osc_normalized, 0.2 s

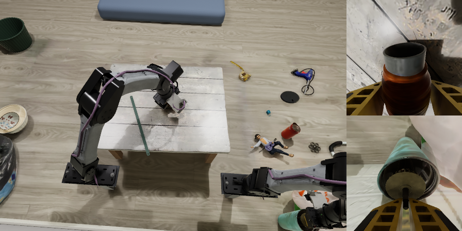R -113 -567 242, -20 -4 -98, 2 -100 4, 7. L 358 25 317, 19 -16 -97, -74 62 -25, 53. Camera -138 -19 1137, 45 2 -89, 6 -100 1

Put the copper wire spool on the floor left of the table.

[-0.003, 0.001, -0.035, 0.000, 0.000, 0.000, 1.00, -0.003, -0.003, 0.002, 0.000, 0.000, 0.000, 0.18]
